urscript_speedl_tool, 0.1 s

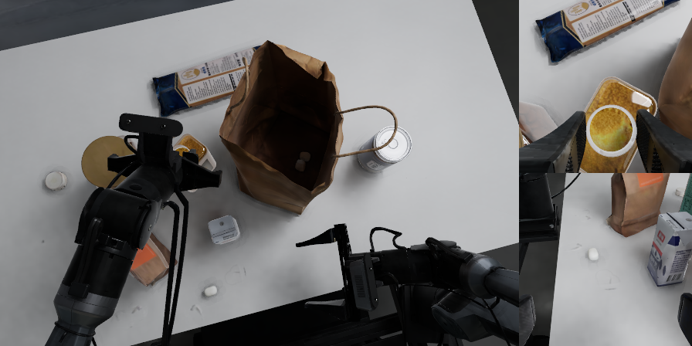R 98 677 -70, -92 37 -11, -12 0 99, 99. L -122 586 129, 9 86 51, 99 -1 -16, 35. Camera 791, 2 99 17, 100 -2 0

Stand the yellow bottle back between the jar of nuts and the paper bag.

speedl(in_tool([0.000, 0.000, 0.000, 0.00, 0.00, 0.00]), a=5) # right
rq_move(0) # right
speedl(in_tool([-0.013, -0.014, 0.048, 0.04, 0.00, -0.05]), a=5) # left
rq_move(199) # left
